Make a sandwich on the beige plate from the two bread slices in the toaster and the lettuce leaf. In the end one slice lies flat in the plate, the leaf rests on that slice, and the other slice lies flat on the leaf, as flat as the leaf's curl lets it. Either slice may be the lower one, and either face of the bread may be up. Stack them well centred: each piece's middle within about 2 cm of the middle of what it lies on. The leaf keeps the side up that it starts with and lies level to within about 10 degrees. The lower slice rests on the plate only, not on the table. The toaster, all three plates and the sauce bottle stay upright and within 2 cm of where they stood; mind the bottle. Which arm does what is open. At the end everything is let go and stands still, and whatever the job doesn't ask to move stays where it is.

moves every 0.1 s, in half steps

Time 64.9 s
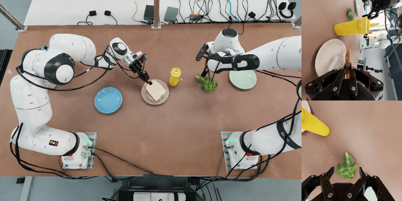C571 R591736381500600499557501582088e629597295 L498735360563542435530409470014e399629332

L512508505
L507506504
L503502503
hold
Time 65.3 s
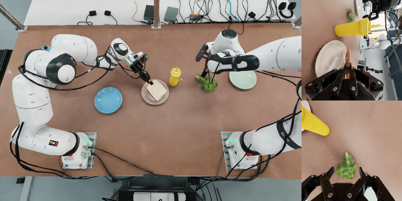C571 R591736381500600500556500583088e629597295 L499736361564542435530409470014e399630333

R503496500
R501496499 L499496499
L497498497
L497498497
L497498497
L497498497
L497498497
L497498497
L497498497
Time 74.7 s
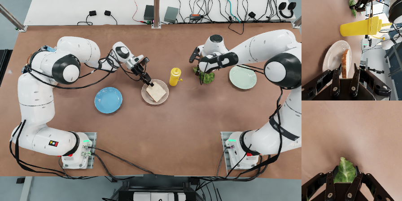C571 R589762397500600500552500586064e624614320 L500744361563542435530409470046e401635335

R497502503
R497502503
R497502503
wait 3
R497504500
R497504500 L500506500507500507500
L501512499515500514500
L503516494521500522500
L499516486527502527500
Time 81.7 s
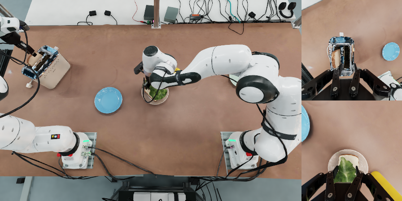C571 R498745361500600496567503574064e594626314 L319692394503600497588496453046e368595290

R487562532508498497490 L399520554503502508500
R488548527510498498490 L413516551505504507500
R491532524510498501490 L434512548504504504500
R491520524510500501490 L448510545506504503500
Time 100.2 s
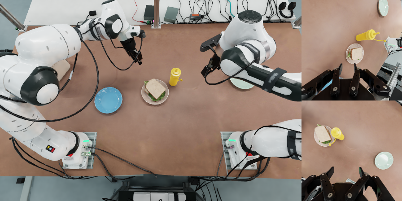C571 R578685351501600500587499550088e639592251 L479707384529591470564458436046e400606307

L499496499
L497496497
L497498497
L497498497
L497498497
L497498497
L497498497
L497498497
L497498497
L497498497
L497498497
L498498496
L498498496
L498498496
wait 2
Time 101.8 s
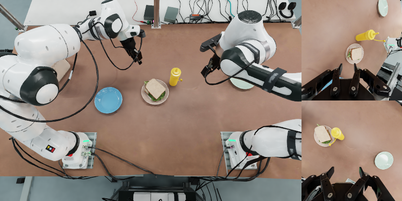C571 R578685351501600500587499549088e639592251 L479706384529591470564458435046e400606307

L498502496
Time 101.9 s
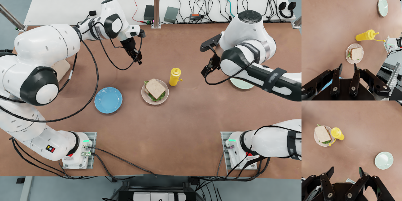C571 R578685351501600500587499549088e639592251 L479706384529591470564458435046e400606307

done
